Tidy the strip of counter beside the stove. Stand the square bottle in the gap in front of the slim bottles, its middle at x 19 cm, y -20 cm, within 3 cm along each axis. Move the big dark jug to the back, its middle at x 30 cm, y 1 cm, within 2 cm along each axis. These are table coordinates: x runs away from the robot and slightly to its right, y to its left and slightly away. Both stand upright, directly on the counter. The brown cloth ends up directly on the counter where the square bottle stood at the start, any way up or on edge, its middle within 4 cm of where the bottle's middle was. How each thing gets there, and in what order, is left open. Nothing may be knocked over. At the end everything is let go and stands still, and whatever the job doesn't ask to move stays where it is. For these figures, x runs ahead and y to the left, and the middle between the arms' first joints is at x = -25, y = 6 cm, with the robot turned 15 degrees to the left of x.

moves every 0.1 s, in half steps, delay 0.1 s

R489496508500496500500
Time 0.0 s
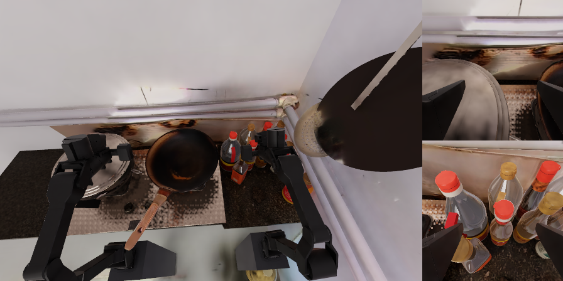C552 R548652360488565575599503514087 L400633351495549587600500506087

R457484526499488498500
R424472544498480496500
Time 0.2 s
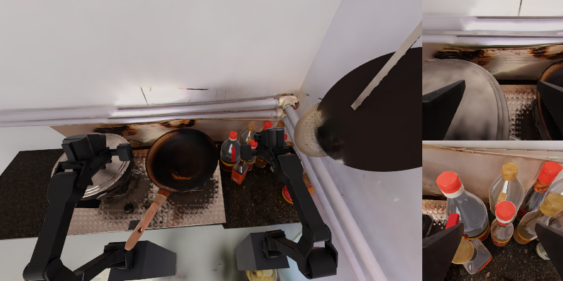C552 R546652361486566574599503516086 L400633351495549587600500506087

R402468550498476496500
R403476543498478496500
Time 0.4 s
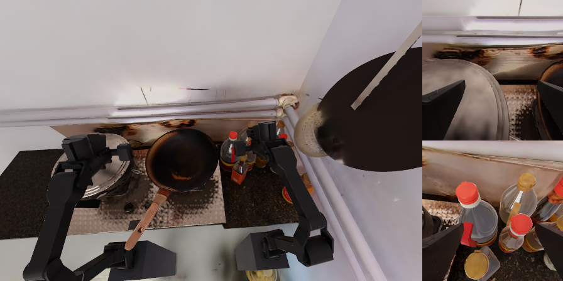C552 R537649366481566572597502523086 L400633351495549587600500506087

R431486528498484496500
R470496512499494498500
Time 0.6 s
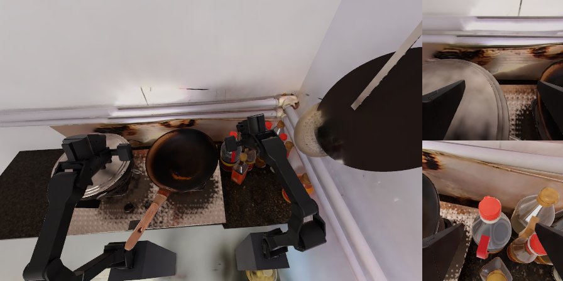C552 R528647370477567570595501531086 L400633351495549587600500506087

R495500503
hold
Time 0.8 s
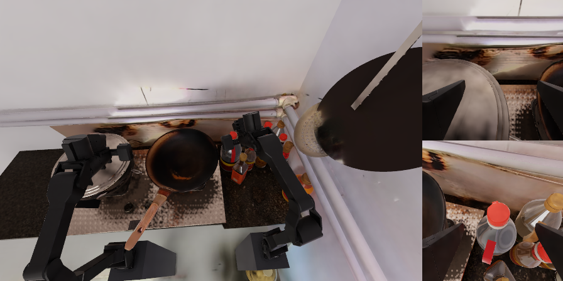C552 R526647371476568570595500532086 L400633351495549587600500506087

hold
hold
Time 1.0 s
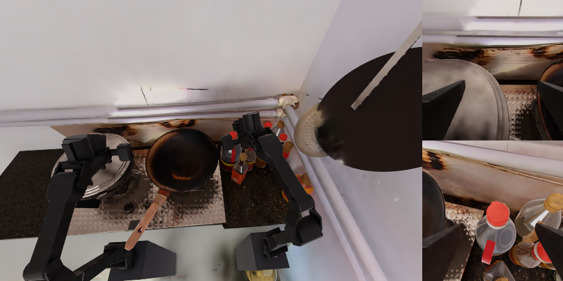C552 R526647371477568570595500532086 L400633351495549587600500506087

hold
R497506506500500500482
R496510514500500500482
R494514515498500501492
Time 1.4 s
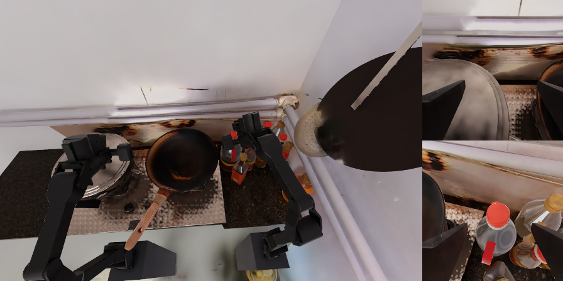C552 R525647372476567570595500532067 L400633351495549587600500506087

R496512514500500500509
R495510512
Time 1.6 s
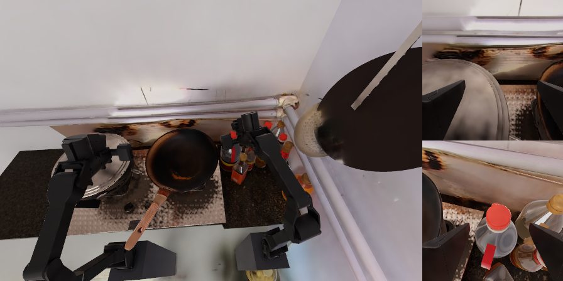C552 R525649373477568570595500532067 L400633351495549587600500506087

R495510512
R497510511
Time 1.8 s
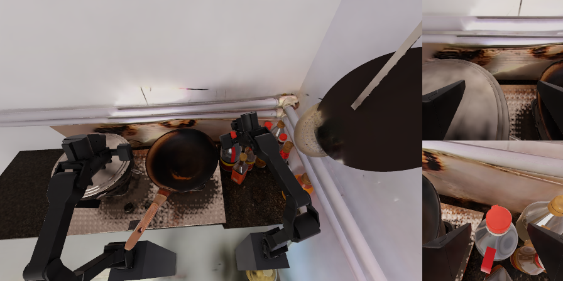C552 R525650374476567570595500532067 L400633351495549587600500506087

R497506506
R498506505
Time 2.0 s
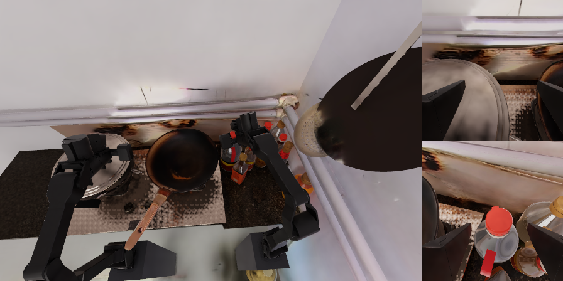C552 R524651376476568570595500532067 L400633351495549587600500506087

R497506506
R498508508
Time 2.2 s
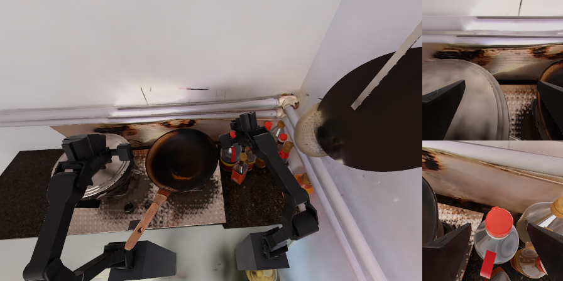C552 R524651376476568570595500532067 L400633351495549587600500506087

R498508508
R498508508
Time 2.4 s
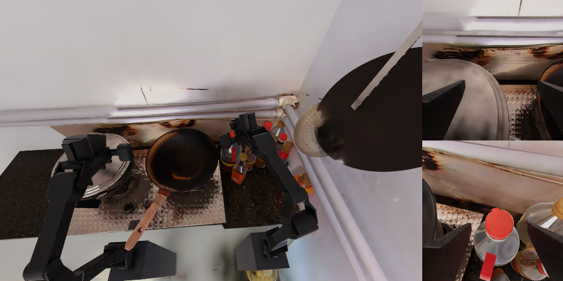C552 R524652377476568570595500532067 L400633351495549587600500506087

R497506506
R497506506
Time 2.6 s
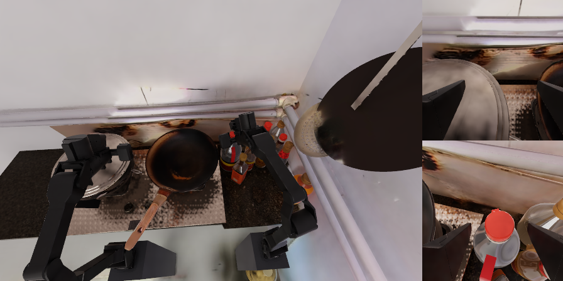C552 R524653377476568570595500532067 L400633351495549587600500506087

R497506506
R497506506
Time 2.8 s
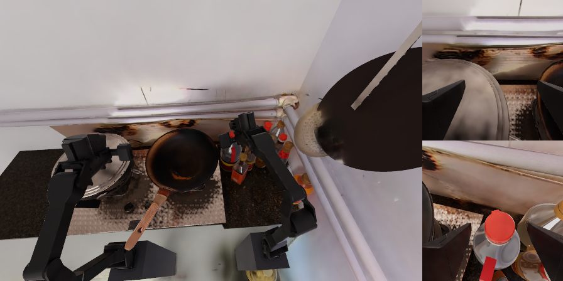C552 R523653378476568570595500532067 L400633351495549587600500506087

R497506506
R498508508
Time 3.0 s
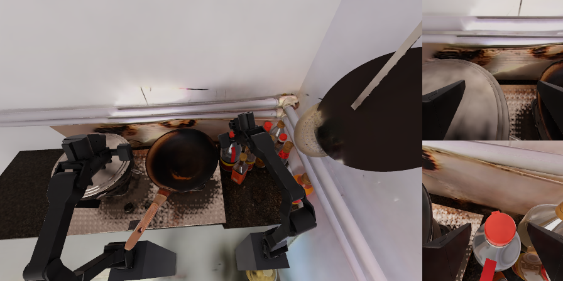C552 R523654379476568570595500532067 L400633351495549587600500506087

R497506506
hold
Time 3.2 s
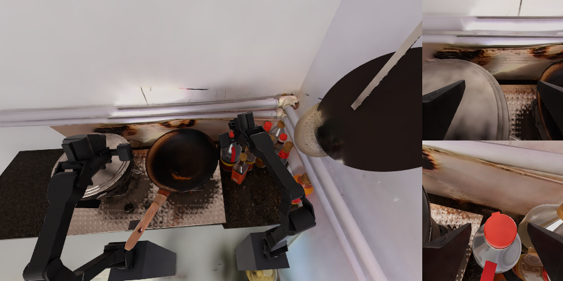C552 R523654379476568570595500532067 L400633351495549587600500506087

hold
hold
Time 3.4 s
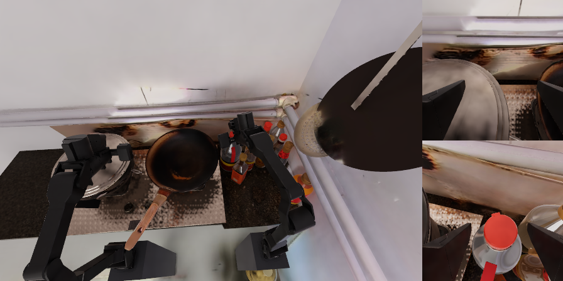C552 R523655380477568570595500532067 L400633351495549587600500506087

hold
R500500500500498500460
R500500500500498500460
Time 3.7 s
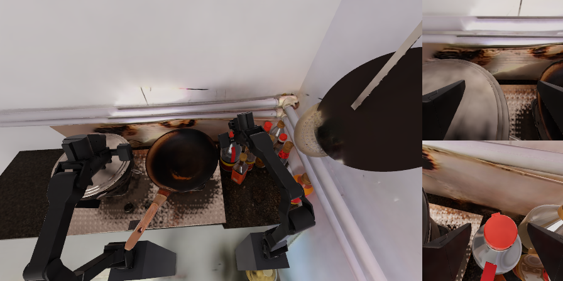C552 R523655380477568570595500532060 L400633351495549587600500506087

R500500500498500501460
R500500500500500500467
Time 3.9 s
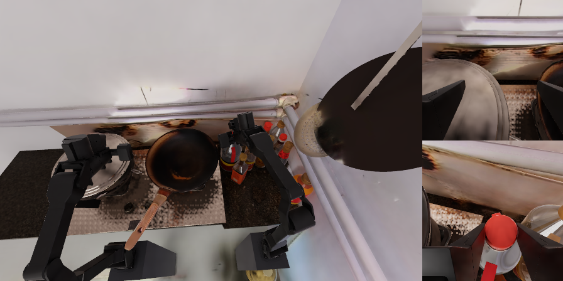C552 R523655380476568570595501532032 L400633351495549587600500506087

R500500500500500500470
R502502499500500500470
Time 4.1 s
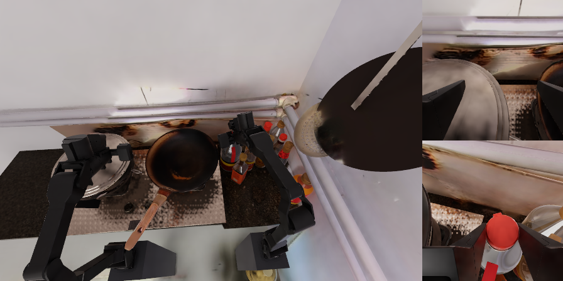C552 R522655380476568569595500533031 L400633351495549587600500506087

R500500500500500500470
hold
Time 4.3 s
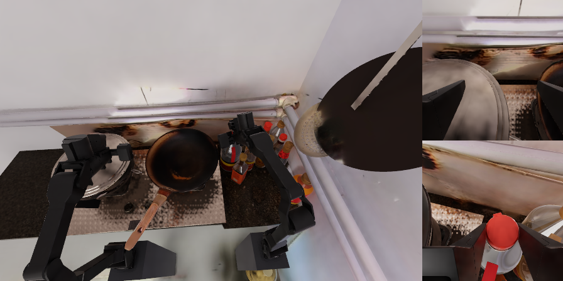C552 R522655379476568569595500533031 L400633351495549587600500506087

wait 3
R501488502
R501474502
R499468503
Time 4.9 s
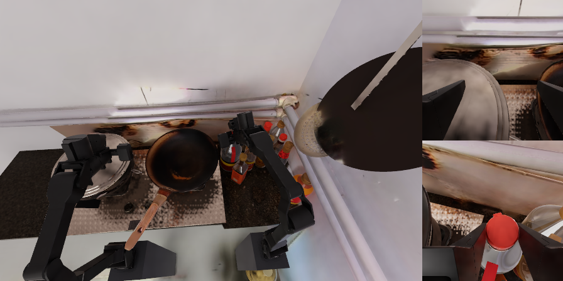C552 R523655380476569568595501533031 L400633351495549587600500506087

R500472500
R499474512
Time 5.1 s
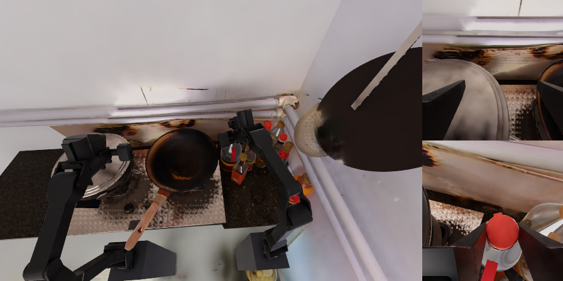C552 R523655380477572566595501532031 L400633351495549587600500506087

R498470522
R497466529505502502490
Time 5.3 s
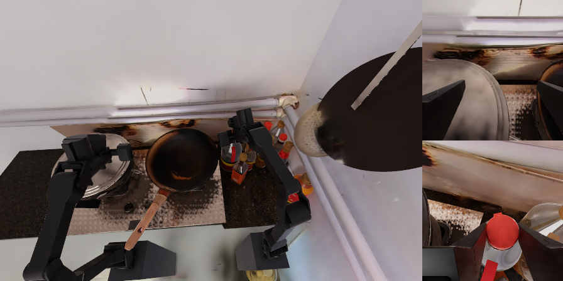C552 R523654381477572565595501532031 L400633351495549587600500506087

R495464528505502502490
R498466517508500502490
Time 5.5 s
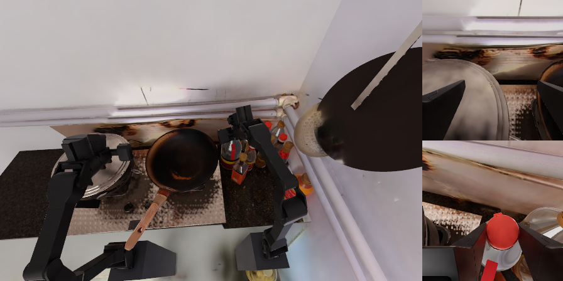C552 R523653384478573565595501531031 L400633351495549587600500506087

R496476518508500502490
R494480523506500503490
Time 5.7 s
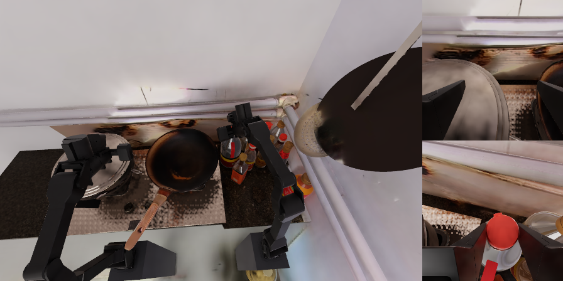C552 R522653386478572566595501531031 L400633351495549587600500506087

R496480527505500502490
R497476524507500501490
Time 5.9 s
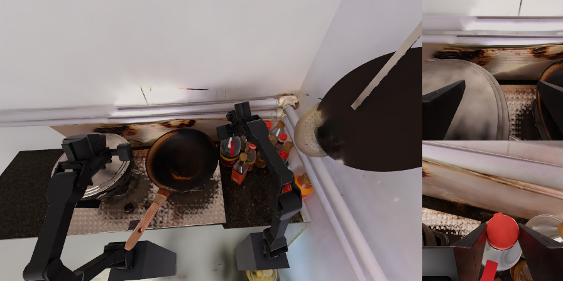C552 R522654389478572565595501531031 L400633351495549587600500506087

R495478521507500501490
R494478519506500503490
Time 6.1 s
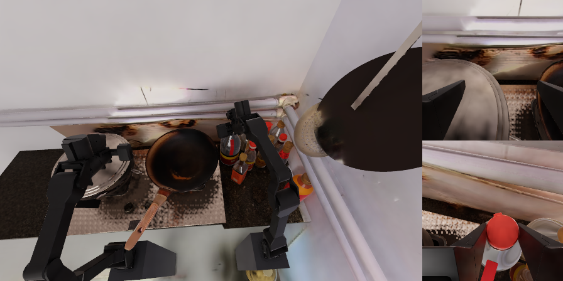C552 R522654392479572566595501530031 L400633351495549587600500506087

R497474511506500503490
R498480508506500503490
